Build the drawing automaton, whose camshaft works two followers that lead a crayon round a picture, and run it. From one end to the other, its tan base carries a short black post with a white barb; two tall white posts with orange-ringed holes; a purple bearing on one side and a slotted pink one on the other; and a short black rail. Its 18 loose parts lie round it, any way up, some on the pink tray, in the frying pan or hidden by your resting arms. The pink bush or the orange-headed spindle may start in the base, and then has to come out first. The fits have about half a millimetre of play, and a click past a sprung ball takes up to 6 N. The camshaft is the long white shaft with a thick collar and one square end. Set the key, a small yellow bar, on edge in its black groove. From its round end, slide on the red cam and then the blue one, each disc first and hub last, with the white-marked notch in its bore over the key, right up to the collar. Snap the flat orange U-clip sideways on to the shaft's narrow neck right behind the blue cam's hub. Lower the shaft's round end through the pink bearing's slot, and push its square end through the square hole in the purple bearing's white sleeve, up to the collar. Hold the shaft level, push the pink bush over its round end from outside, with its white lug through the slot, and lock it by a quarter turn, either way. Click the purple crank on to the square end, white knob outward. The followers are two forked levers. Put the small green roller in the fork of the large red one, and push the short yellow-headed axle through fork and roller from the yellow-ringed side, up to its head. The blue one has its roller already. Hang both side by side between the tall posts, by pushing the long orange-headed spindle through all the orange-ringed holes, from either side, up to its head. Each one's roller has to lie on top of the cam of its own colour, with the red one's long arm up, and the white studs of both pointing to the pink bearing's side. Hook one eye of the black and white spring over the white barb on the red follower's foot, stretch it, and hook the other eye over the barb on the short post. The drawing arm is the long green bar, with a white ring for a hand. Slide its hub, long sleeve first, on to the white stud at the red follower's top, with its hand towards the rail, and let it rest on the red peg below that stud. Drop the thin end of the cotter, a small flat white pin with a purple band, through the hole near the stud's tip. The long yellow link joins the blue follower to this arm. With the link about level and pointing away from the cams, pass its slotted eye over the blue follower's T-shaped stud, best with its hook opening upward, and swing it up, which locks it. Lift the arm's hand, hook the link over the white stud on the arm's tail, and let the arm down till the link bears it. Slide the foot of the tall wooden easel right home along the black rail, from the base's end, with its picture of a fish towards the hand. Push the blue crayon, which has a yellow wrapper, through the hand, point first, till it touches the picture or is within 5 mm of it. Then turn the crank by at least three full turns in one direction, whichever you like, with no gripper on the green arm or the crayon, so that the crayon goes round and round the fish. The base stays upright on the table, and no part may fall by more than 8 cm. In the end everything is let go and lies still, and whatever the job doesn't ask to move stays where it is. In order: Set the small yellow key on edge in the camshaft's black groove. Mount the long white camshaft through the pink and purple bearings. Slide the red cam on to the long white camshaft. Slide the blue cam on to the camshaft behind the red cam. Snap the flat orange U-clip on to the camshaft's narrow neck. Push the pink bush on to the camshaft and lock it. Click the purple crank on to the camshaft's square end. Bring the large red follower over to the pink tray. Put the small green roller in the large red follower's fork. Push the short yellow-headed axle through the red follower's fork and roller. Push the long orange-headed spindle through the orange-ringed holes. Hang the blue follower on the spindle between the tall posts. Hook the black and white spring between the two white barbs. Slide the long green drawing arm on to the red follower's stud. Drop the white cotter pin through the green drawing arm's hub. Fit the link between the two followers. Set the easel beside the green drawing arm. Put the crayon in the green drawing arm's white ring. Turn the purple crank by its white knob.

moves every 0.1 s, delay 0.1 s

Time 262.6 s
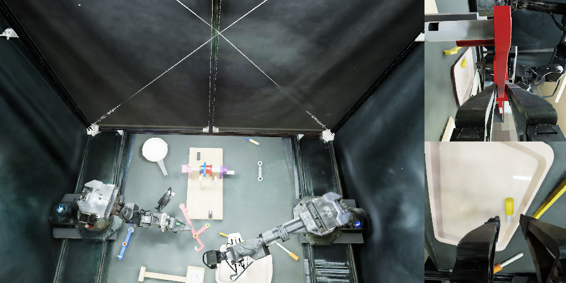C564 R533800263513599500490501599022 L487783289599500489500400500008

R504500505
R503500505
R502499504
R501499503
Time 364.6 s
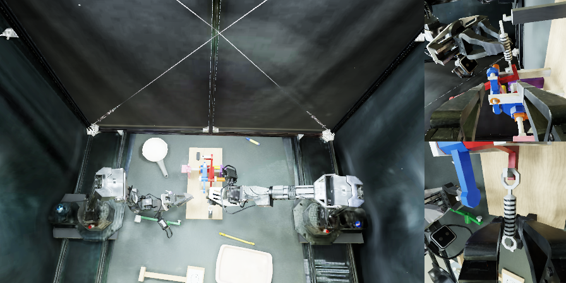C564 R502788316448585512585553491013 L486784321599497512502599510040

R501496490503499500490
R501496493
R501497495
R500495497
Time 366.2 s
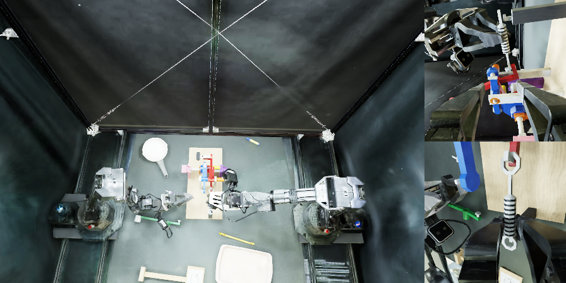C564 R502788313448584514585553493013 L486784321599496512502599510040

R500504500507499502490
R499505499508498501490
R500506500508499500490
R500506500509499500490
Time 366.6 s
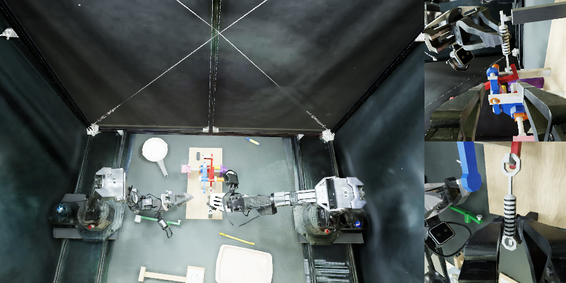C564 R502788313446582520583556496013 L486784321599496512502599510040

R500506499506498499490
R500507499504497498490
R500506500502498498490
R500506500
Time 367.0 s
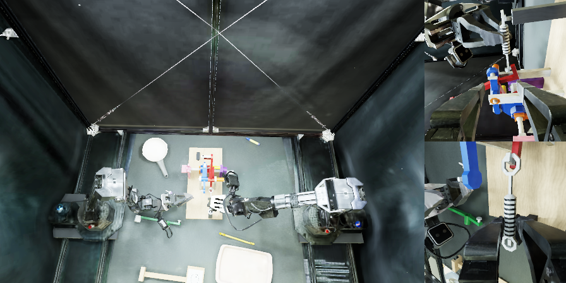C564 R502788313446580524583556499013 L486784321599496512502599510040

R500506500
R500506500
R499505499
R499503499
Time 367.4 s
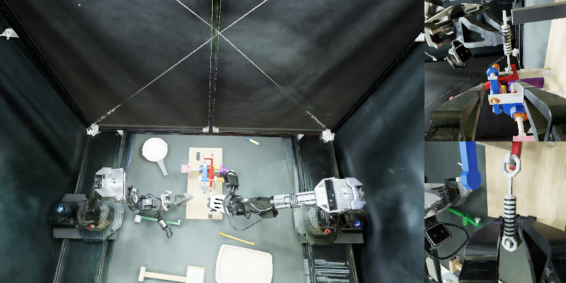C564 R502789313446581525583555500013 L486784321599497512502599510040

R499502499
hold
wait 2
R499500503503501500490
R498498506506502500490
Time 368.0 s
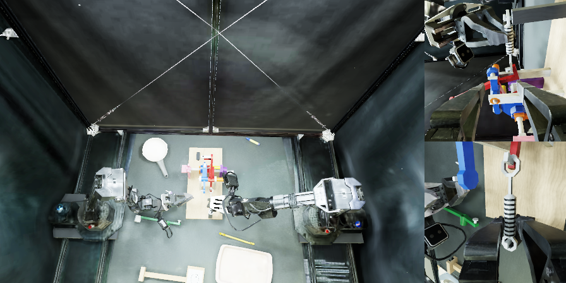C564 R502790314447581525584555501013 L486784321599497512502599510040

R499498505505502501490
R498497503503501501490
R499497502
R500498501
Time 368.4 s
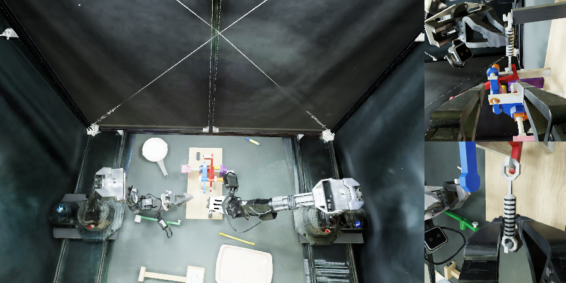C564 R502790314447580529584555503013 L486784321599497512502599510040

R499498501
R499497501
R499497501
R499497501
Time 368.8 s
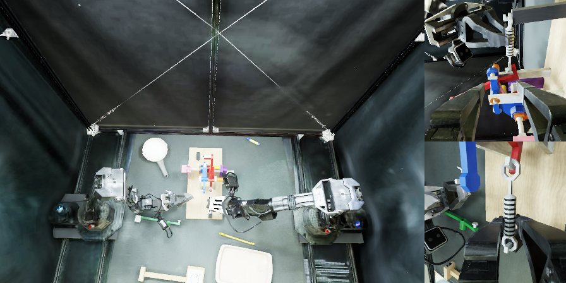C564 R502790315447580530584555503013 L486784321599497512502599510040

R499498501
R499497501
R499498501
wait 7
R500499500500500500516 L503502494485501508490
R500500500500500500516 L506502487470503516490
R506494497500500500513 L499503480461501522490
R511489495 L490505478460498524495
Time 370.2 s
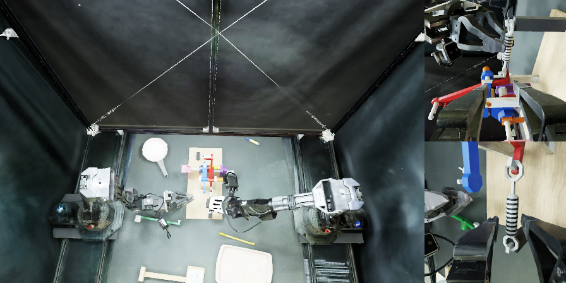C564 R502789315447579530583555503026 L487784319599511511490599487030

R517484488497500498500 L480510477461494526500
R522483482496500496500 L473515478462491528500
R523483467490500495508 L466520478465488530500
R523484453484500494508 L464521479467487531500
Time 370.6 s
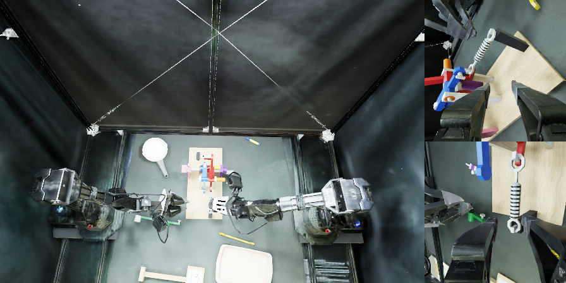C564 R505781310446580527583556501029 L479789312588546506465574442026

R520485438478500493507 L461522480469485532500
R517484430474500493500 L467517480473488528500
R511491451482500495500 L476511488483488521500
R505498476491500497500 L469508494488485523500
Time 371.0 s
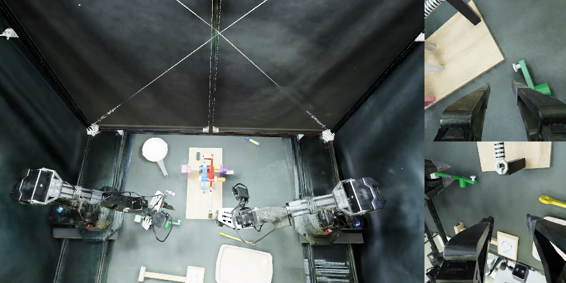C564 R511774291451587508586549488037 L464797305565576496458532415026

R502502494497500498500 L458508494490484528500
R501503499 L447503492490482532500
R501504501 L442498492490479532500
R501504500 L463496494495487521500
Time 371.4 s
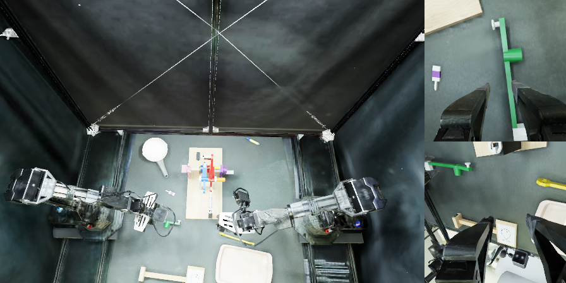C564 R512774287453588503587547485037 L447801304535594496474506404026

R500503500 L487495496498495509500
R501503501 L502496498
R500503501 L506496498
R500503501 L507495499
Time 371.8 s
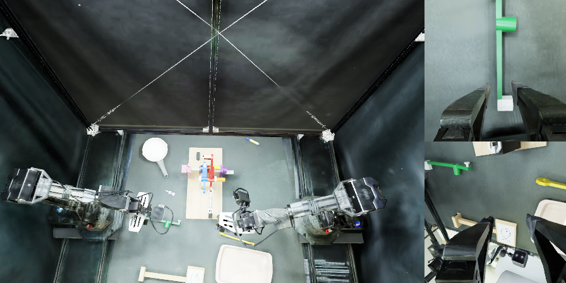C564 R512774287453588503587547485037 L438801303522597496482500402026

R500503501 L507496499
R500502501 L505498499
L503499499
hold
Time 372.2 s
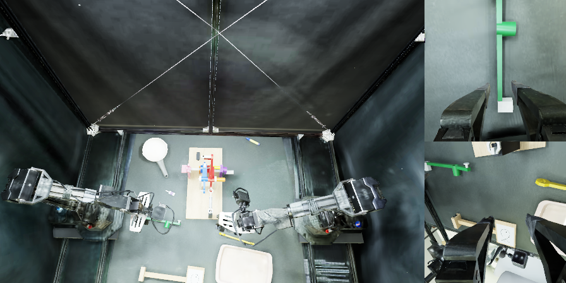C564 R512774287453588503587547485037 L440800303523597496482500402026

hold
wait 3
L502511500
L503522500
L503527500500501500500
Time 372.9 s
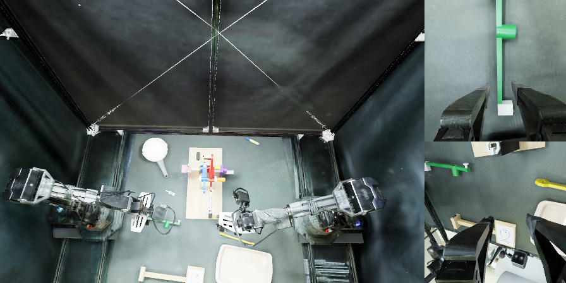C564 R512774287453588503587546485037 L441801303523597495482500402026

L501527500
L499524500
L499520500
L498514500
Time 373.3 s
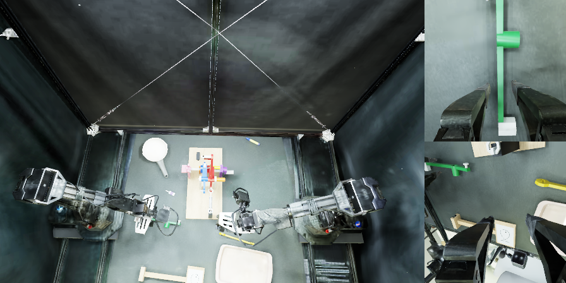C564 R512774287453588503587546485037 L444809302524597495482500402026

L496511500
L495507500
L494505500
L494504500
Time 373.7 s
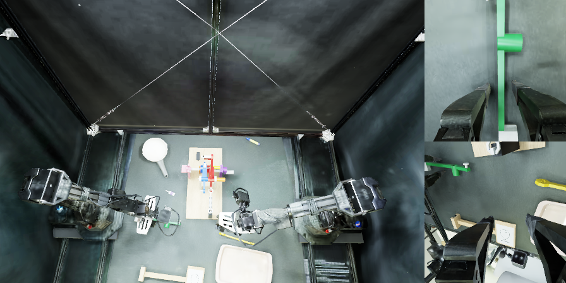C564 R512774287453588503587547485037 L444812302524597495482500402026

L494504500
L494503500
L494503501
L496502500
L497501500
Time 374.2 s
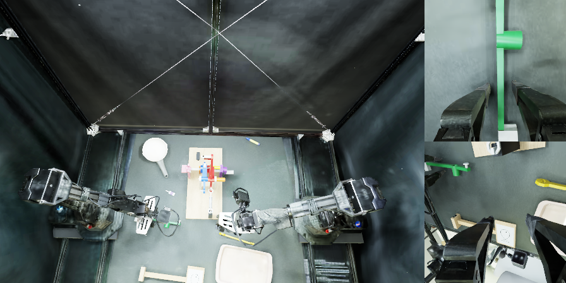C564 R512774287453588503587547485037 L443812302524597495482500402026

L498501500
hold
hold
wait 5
L500499500500500500474
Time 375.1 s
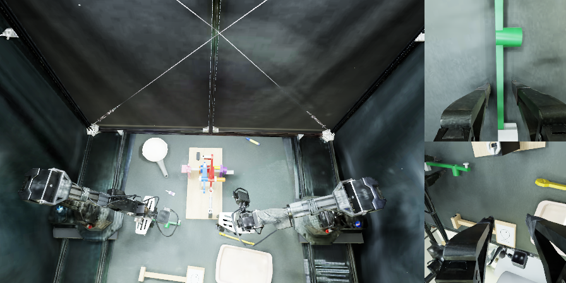C564 R512774287453588503587547485037 L443813302523597495482500402026

L499500500500500500474
L499489501500500500487
L499477501500500500493
L501469501500500500493
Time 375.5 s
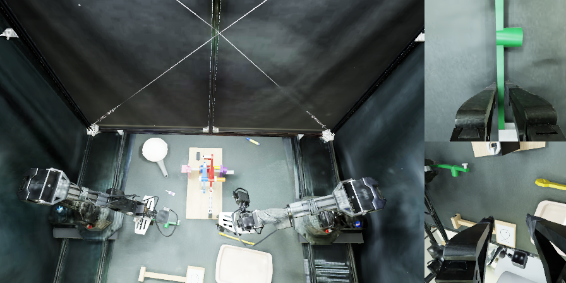C564 R512774287453588503587547485037 L442811302523597495481500402008

L504465500500500499493
L505475500
L506487500
L506494500
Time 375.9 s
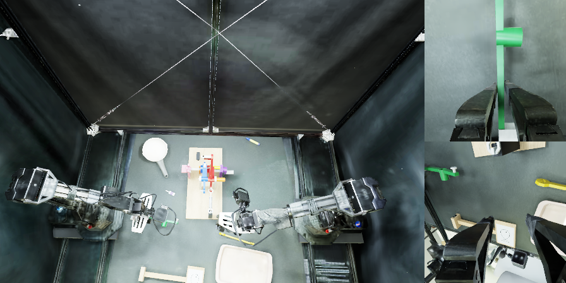C564 R512774287453588503587547485037 L441802302522597495480500402008

L506496499
L505496500
L505496500
L504497500
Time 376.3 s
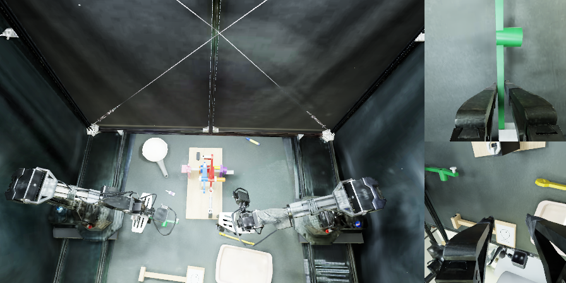C564 R512774287453588503587547485037 L442802302523597495480500402008

L503498500
L502498500
hold
hold
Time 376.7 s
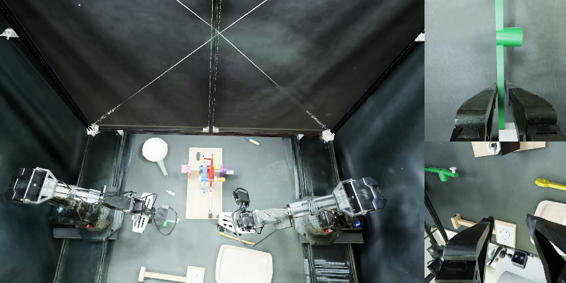C564 R512774287453588503587547485037 L443801302523597495481500402008

L520501486495496491493
L540503471489493482493
R498495500 L553501462485490476493
R494490501 L554500461483488474493
R492485501 L553495465482485472493
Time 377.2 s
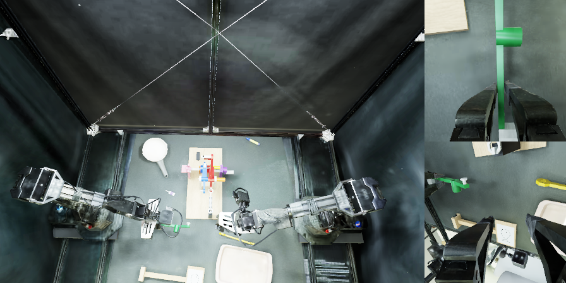C564 R512774287453588503587547485037 L458800292545588486489490401008

R490483501 L552492469482482471493
R490482501 L546485479483480469493
R490481501 L540481484484482468493
R490481501 L531479494488483470493
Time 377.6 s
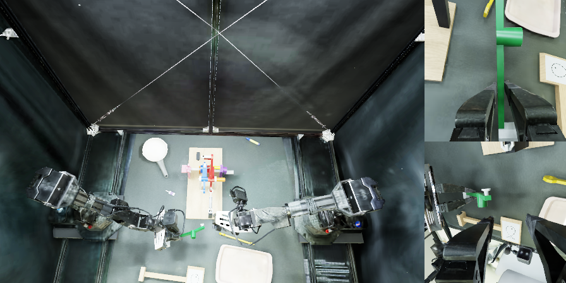C564 R509768287453588503587546485037 L477796282577562483505468405008

R490481501 L526478500490483473493
R493487501 L522482504493486479493
R496493501 L521485506495489483493
R498498501 L522490505498493489493
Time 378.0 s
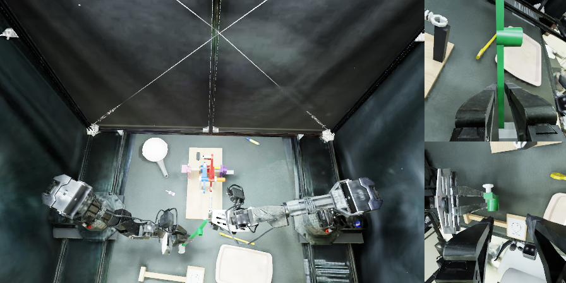C564 R506763287454588503587546485037 L487788281594534494510454412008

R498498501 L522492503499496492493
R499498500 L517496502500498496493
L512498503
L506499506
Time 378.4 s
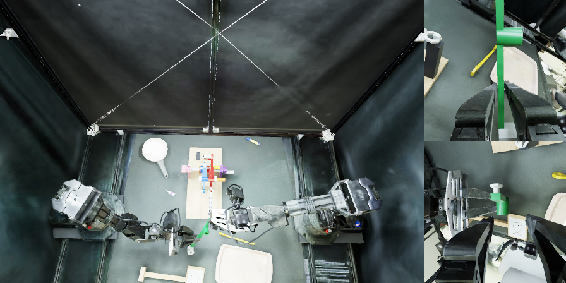C564 R505763287453588503587547485037 L494786280597525497510451413008

L502499506
L501499505
L501499504
L500500504
L500500504
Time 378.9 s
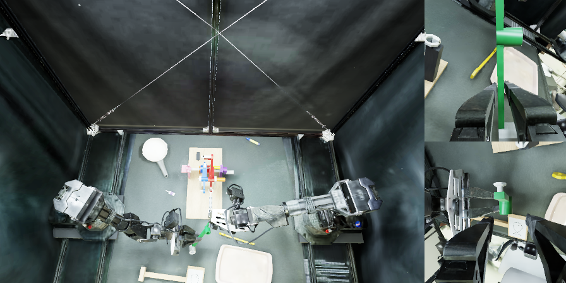C564 R505763287453588503587547485037 L495786281597525497510451413008

L500500503
hold
hold
hold
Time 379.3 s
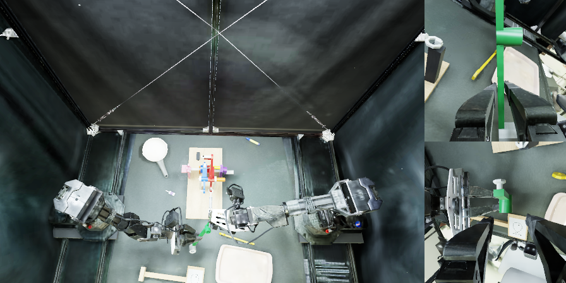C564 R506763287453588503587547485037 L495786282597525498510451413008

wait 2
L499502500
hold
R494510501
R487519501499500499500
R485524501
R485524501
R487520501
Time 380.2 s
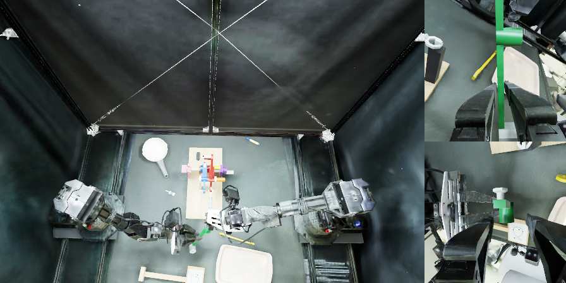C564 R502769288455589502588545485037 L495786282597525498510451413008

R490517501
R493511500
R496508500
R499505500
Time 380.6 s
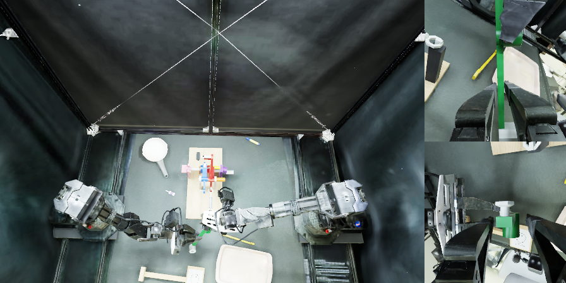C564 R498775288454589502588546485037 L495786282597525498510452413008

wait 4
R502501500
R502501501
hold
hold
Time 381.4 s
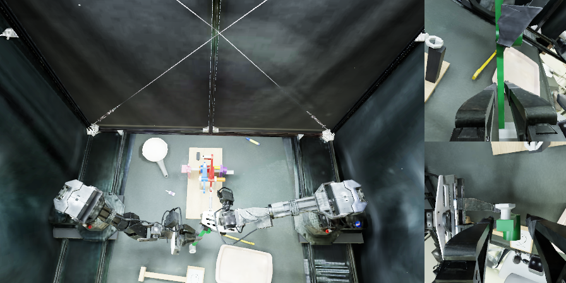C564 R498775288454589502588546485037 L495786282597525498510452413008

hold
hold
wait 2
R500500499500500500463
R500500501500500500463
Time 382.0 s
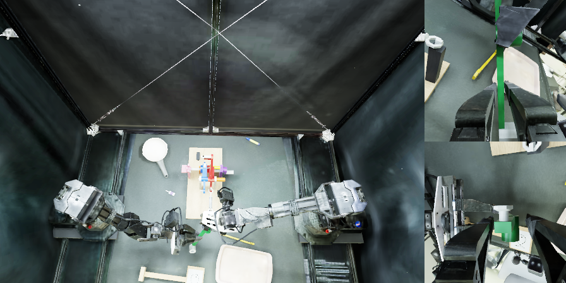C564 R498776288454589502588545485030 L495786282597525498510452413008

R500500501500500500476
R500500500500500500481
R500499500500500500481
R500500500500500500481
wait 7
L500499500500500500516
L500499500500500500516
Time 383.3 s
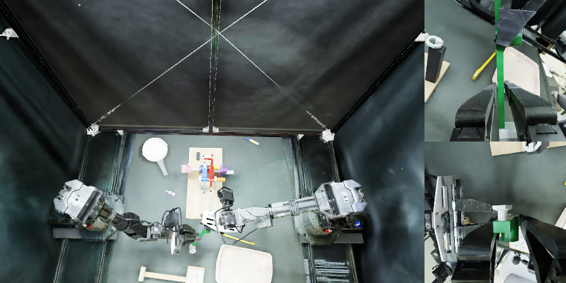C564 R498776288454589502588545485020 L495786282597525498510452413009

L492496500500500500512
L483494501
L475495496501504502500
L472498491501507505500
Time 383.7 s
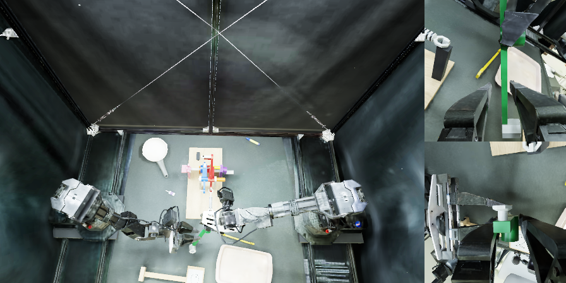C564 R498776288454589502588545485020 L492785283597526499512452413022

L475505487505515512509
L479511485508520518509
L478519506517521526506
L476524527524519530500
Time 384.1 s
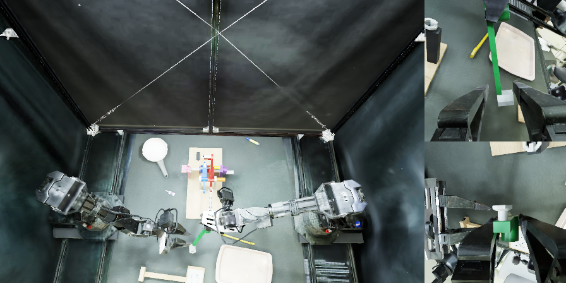C564 R498776288454589502588545485020 L483788279589542484503459409030

L477522547529516531500
L480518556530512529500
L487509542520508519500
L488508544516507521500
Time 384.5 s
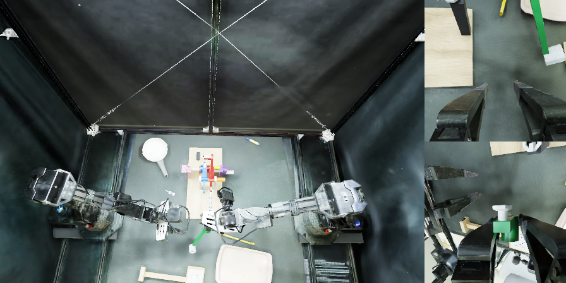C564 R498776288454589502588545485020 L475797295565575490494492401031

L489509552518507525500
L485511566519510531500
L482511570518514535500
L476505565508518537500
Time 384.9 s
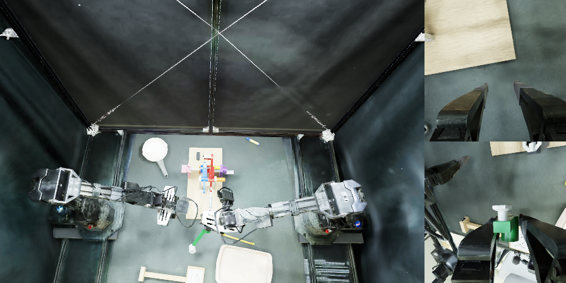C564 R498776288454589502588545485020 L469801314537593502479510403031

L471499558499520537500
L481497536496512524500
L493497515497503511500
L502497500
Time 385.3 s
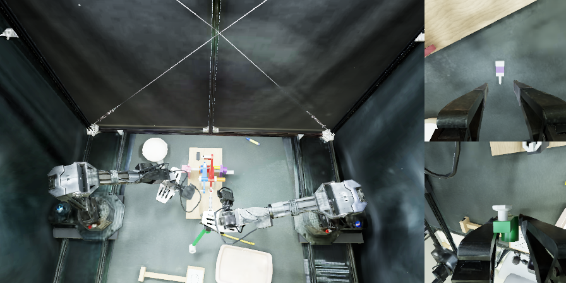C564 R498776288454589502588545485020 L460802332501600501458501409031

L504498498
L504498498
L504498498
L503499497
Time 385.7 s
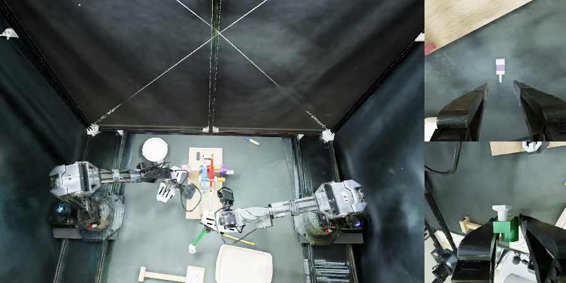C564 R498776288454589502588545485020 L460801332499600500458500409031

L503499497
L502500498
hold
hold
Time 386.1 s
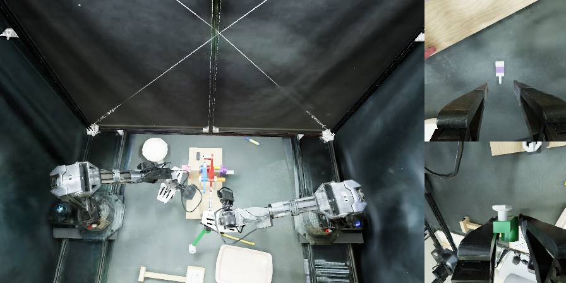C564 R498776288454589502588545485020 L461801332500600500457500410031

hold
L499511500
L500521500
L499526500
L496528499499499500500
L495523499
